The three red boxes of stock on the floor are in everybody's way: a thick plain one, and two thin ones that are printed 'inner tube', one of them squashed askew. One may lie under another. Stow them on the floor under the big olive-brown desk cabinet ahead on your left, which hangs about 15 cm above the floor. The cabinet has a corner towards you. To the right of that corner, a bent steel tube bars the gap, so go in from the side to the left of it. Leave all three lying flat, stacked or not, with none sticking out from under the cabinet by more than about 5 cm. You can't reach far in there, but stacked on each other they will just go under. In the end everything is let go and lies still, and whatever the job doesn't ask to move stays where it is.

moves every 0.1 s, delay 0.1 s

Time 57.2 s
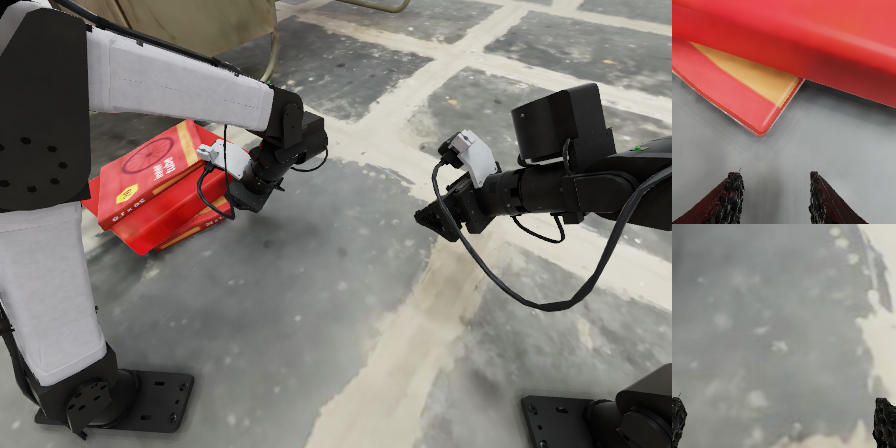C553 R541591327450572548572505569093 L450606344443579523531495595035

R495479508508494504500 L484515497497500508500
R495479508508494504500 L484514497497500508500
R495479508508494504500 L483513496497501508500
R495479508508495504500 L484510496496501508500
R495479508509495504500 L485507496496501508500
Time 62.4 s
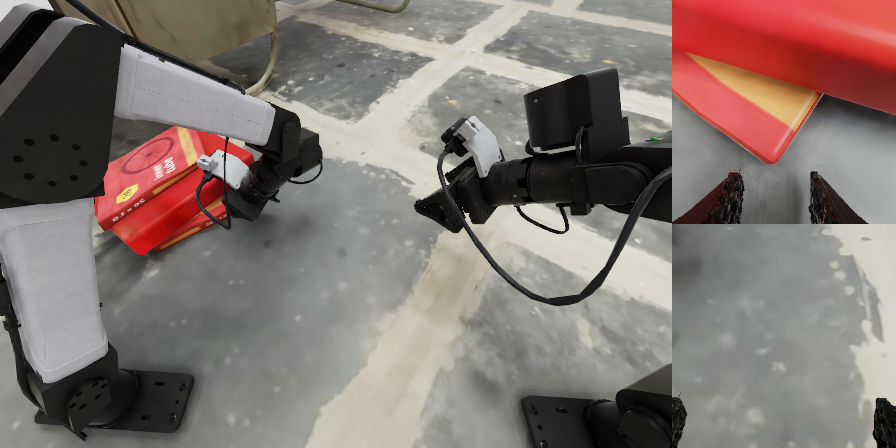C553 R539586329445566550569502572093 L446610344438575521534501594035

L535490523501515497500
L536488534502514496500
L537487542502514495500
L534487543501513496500
L530487542500512497500
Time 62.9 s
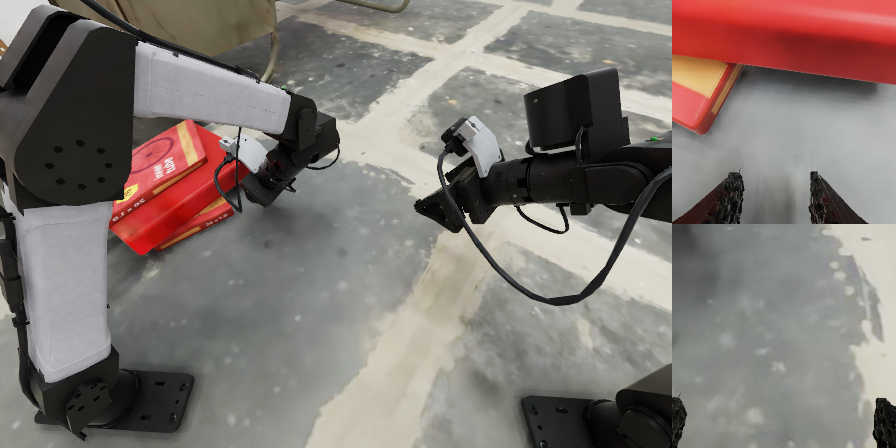C553 R539586329445566550569502572093 L457607354445577531549500587035

L528487542499511497500
L520490529498509498500
L514491531498508498500
L511491534497508498500
L514491542498509496500
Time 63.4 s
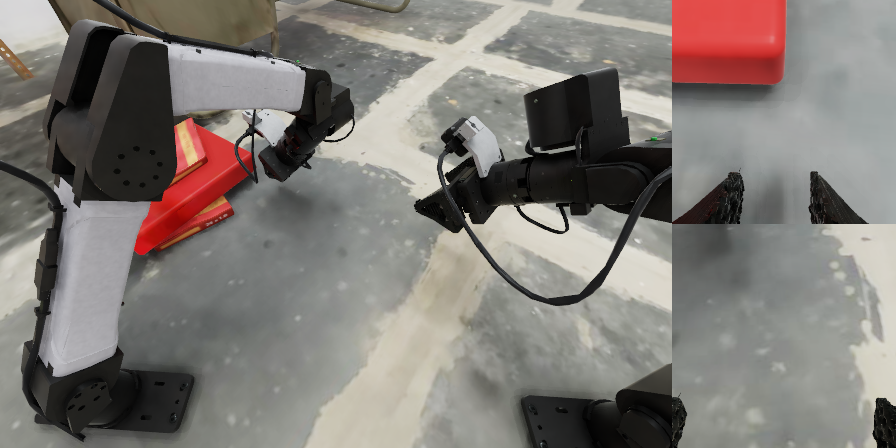C553 R539586329445566550569502572093 L465603368449577537559500581035

L505492543498509496500
L495495541497509496500
L491497536497508496500
L485499535498508496500
L483500534499508496500
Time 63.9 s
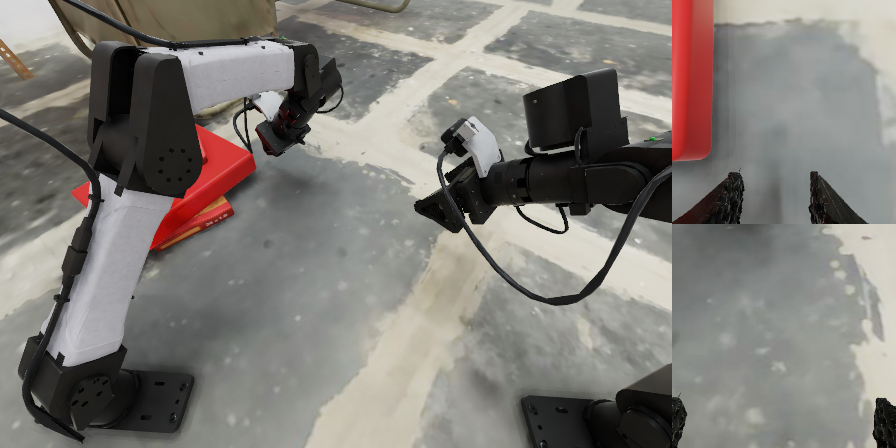C553 R539586329445567550569502572093 L459601383451578538564503577035

L487500532501508495500
L488500538504507493500
L488499542505507493500
L491498542506507492500
L488497544507507492500
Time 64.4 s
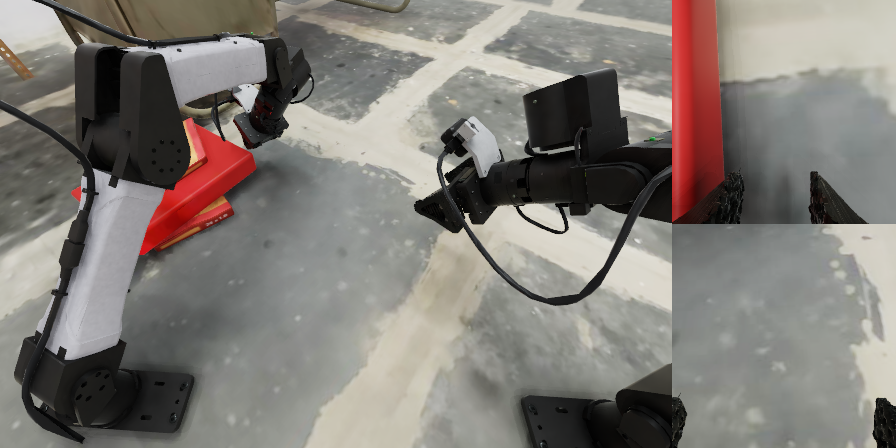C553 R539586329445567550569502572093 L446603390451580534567510574035

L485496544507507492500
L491495541508507493500
L490496534509506493500
L489497526508506493500
L490498519508505493500
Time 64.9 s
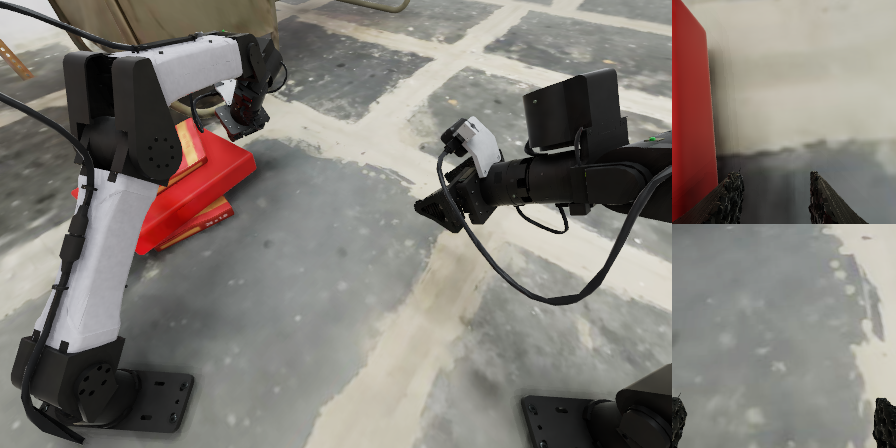C553 R539586329445567550569502572093 L436605398453581535570510571035

L488491513509504493500
L486486505508502494500
L484486501507501495500
L484486500506500496500
L487486498506501496500
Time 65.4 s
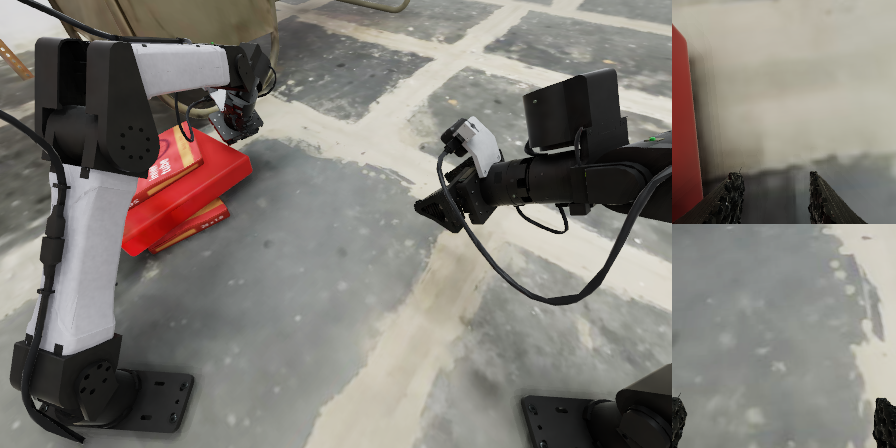C553 R539586329445567550569502572093 L432606397456581539572506569035

L488487497506501496500
L488487495505501496500
L487487495505500496500
L487487495505500496500
L487487495505500496500
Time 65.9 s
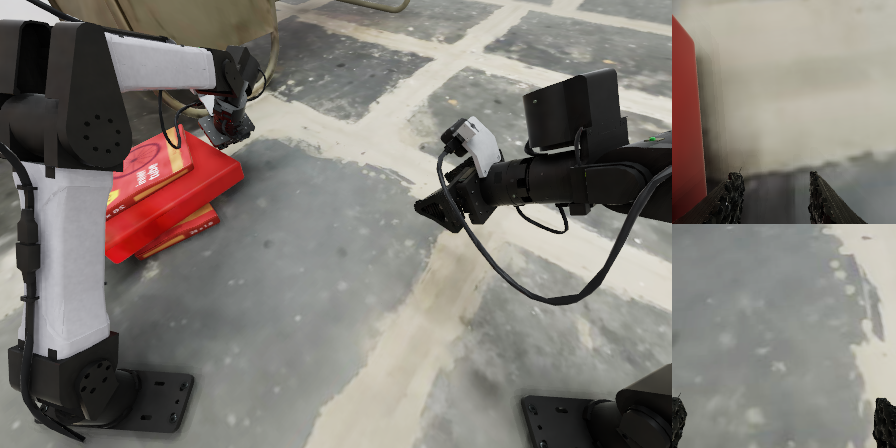C553 R539586329445567550569502572093 L429606392456581540572505569035

L487488494505500496500
L487488494505500497500
L488488494505500497500
L491488498505500497500
L493488502505500497500
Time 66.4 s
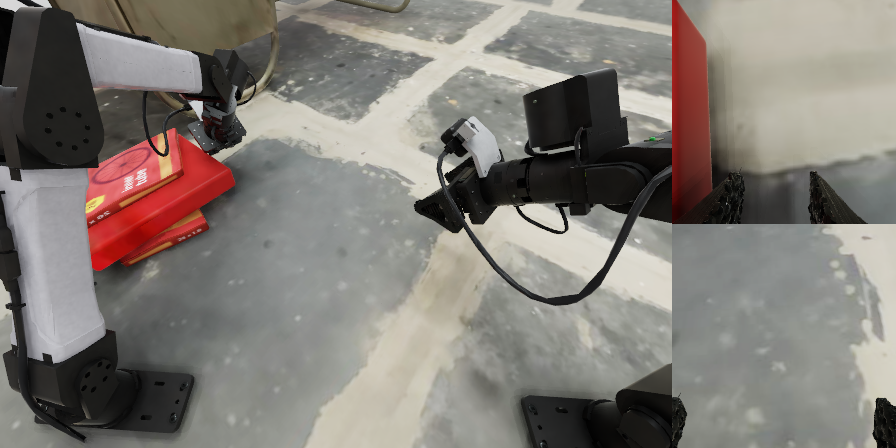C553 R539586329445567550569502572093 L425606387456581539572505569035

L508487513505500496500
L521486522505500496500
L525486525505500496500
L537489519506499496500
L547492507505499497500
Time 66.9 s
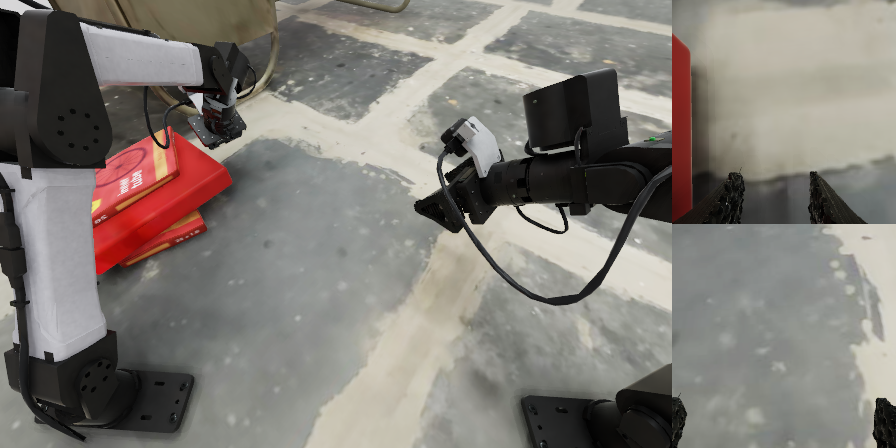C553 R539586329445567550569502572093 L427603391456581539571505570035

L548491502505498497500
L546490495507497497500
L540490488507495497500
L538491483507493497500
L539490478507493497500
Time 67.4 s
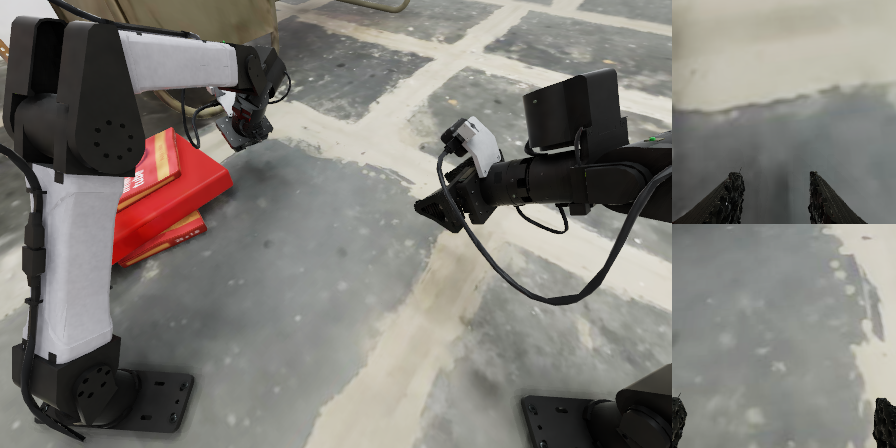C553 R539586329445567550569502572093 L444604386456581538571506570035

L540490475506493496500
L540489474506493496500
L535487471507492496500
L530488468508491497500
L525489465508490497500
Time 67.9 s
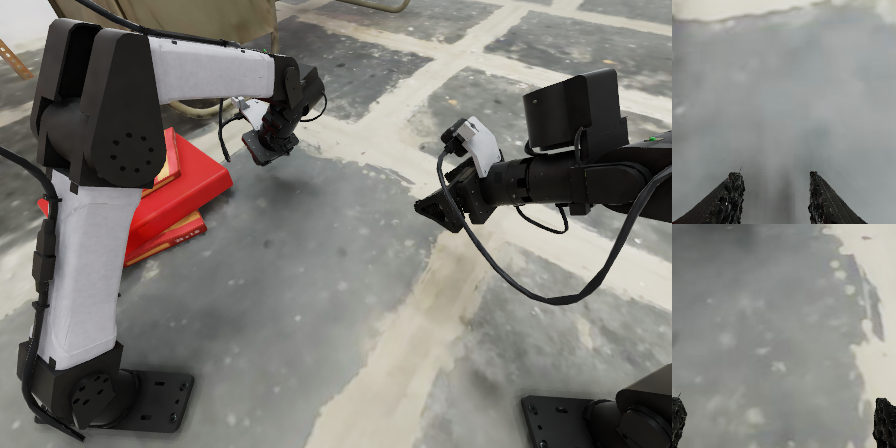C553 R539586329445567550569502572093 L457606373453581535568508573035

L514487464509489497500
L505485464511488496500
L498485464512487496500
L495487466512487496500
L494490467512488496500
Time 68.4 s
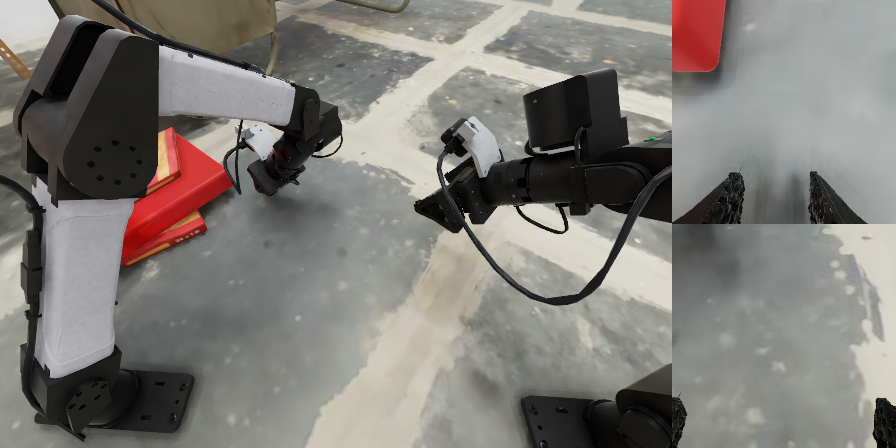C553 R539586329445567550569502572093 L457609355445578529558511580035

L493493468512488496500
L499491481512491494500
L498491488512491494500
L497492492512492494500
L496493492512493494500
